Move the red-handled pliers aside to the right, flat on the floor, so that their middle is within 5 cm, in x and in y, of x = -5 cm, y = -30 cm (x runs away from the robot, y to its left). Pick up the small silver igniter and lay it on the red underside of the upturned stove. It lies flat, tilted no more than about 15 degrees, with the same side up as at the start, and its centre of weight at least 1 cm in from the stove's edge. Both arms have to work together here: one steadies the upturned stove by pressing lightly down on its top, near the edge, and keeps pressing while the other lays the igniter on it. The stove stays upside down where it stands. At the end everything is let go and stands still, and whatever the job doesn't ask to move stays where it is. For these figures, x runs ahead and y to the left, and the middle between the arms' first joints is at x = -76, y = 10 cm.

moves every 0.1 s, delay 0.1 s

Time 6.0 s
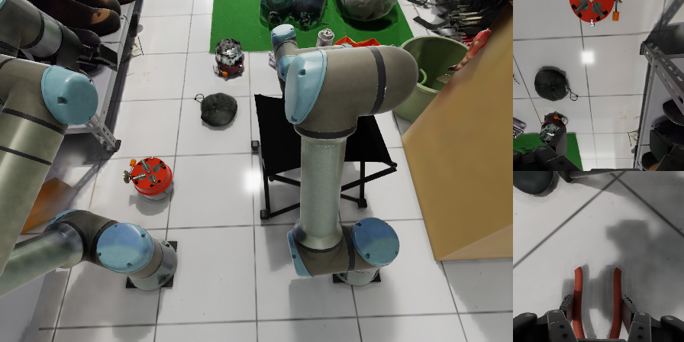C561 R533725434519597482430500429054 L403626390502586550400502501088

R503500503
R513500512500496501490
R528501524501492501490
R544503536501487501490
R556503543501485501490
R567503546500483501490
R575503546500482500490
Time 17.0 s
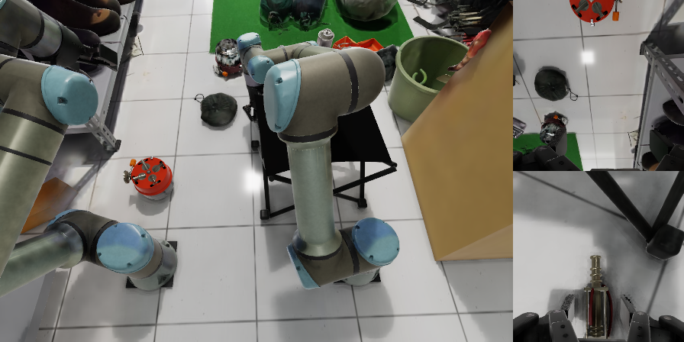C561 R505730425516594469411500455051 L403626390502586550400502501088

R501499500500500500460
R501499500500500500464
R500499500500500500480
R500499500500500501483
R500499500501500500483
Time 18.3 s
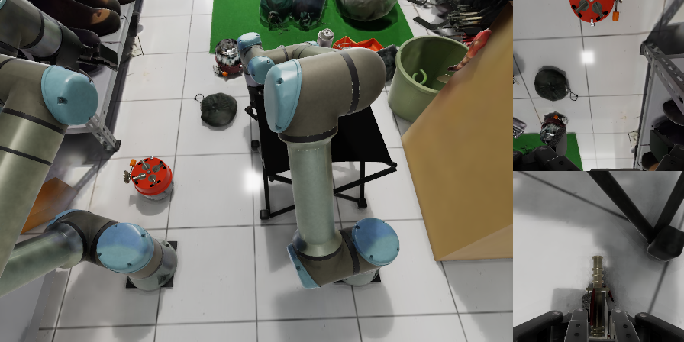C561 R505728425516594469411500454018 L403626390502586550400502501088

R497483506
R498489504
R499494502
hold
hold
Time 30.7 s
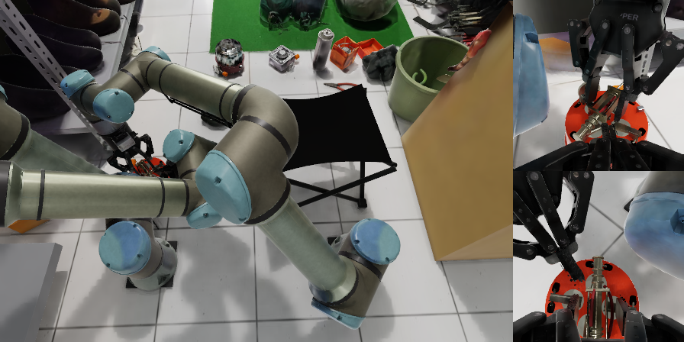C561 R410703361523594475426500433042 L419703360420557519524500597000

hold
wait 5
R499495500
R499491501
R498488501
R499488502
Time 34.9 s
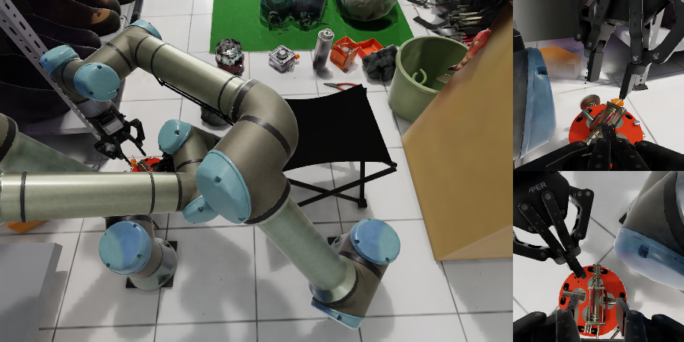C561 R408686362523594475426500433042 L419694360420557519524500597000

done
